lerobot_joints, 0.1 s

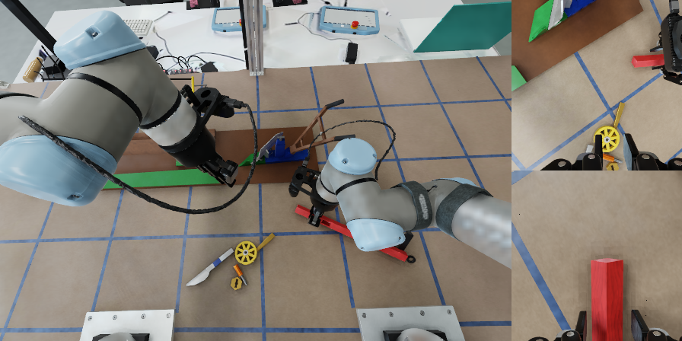R joints 99 -81 131 -135 -86 -54, 366 -165 31, -12 5 -99, 88 -46 -12, 43. L joints -103 -88 -106 -79 73 18, 396 68 259, -13 -29 -95, -49 -81 31, 23. Camera 219 -14 696, 41 3 -91, -2 -100 -5
{"right_j1.pos": 98.5, "right_j2.pos": -80.6, "right_j3.pos": 130.9, "right_j4.pos": -135.1, "right_j5.pos": -86.4, "right_j6.pos": -53.7, "right_grip.pos": 49, "left_j1.pos": -102.9, "left_j2.pos": -88.0, "left_j3.pos": -105.9, "left_j4.pos": -79.3, "left_j5.pos": 72.8, "left_j6.pos": 18.2, "left_grip.pos": 26}

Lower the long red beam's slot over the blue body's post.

{"right_j1.pos": 98.7, "right_j2.pos": -80.0, "right_j3.pos": 131.2, "right_j4.pos": -136.1, "right_j5.pos": -86.4, "right_j6.pos": -53.5, "right_grip.pos": 49, "left_j1.pos": -102.9, "left_j2.pos": -88.0, "left_j3.pos": -105.9, "left_j4.pos": -79.3, "left_j5.pos": 72.8, "left_j6.pos": 18.2, "left_grip.pos": 26}
